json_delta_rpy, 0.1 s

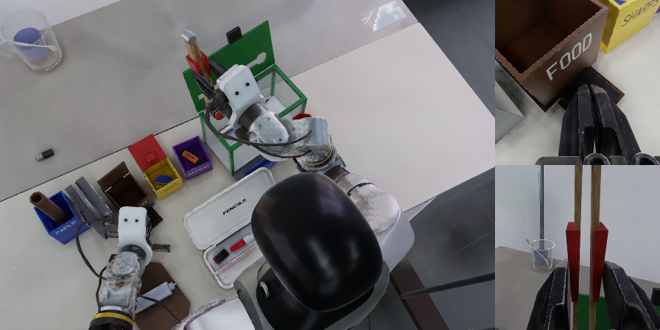R 363 -25 318, 97 23 0, 23 -97 9, 21. L 289 169 20, 67 -42 -61, -53 -85 0, 0. Camera -51 124 968, 34 -19 -92, -49 -87 0

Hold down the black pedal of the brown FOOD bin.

{"right": {"position": {"x": -0.4, "y": 6.2, "z": -1.1}, "rotation": {"roll": -0.2, "pitch": 0.2, "yaw": 1.0}, "grip": 0.00}}
